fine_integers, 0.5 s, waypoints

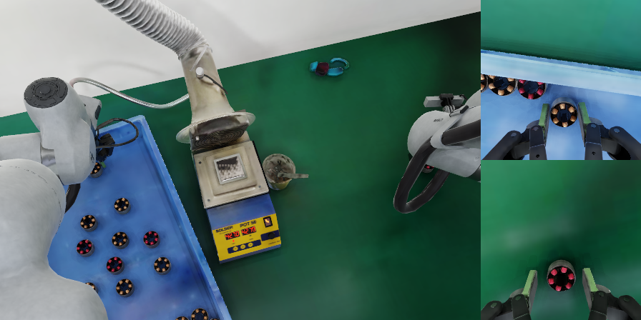R 544 -535 22, 17 -3 -99, -20 -98 0, 60. L 755 242 27, 17 6 -98, 33 -94 0, 40. Camera 184 39 893, 49 -14 -86, -28 -96 0
54417,-53542,2153,31007,-3076,2688,6030,75503,24165,2689,-30535,-5249,-2725,4005

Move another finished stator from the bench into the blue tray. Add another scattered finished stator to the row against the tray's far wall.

54404,-53534,2129,31009,-3078,2667,6007,70862,22629,2322,-30152,-5407,-4265,1807
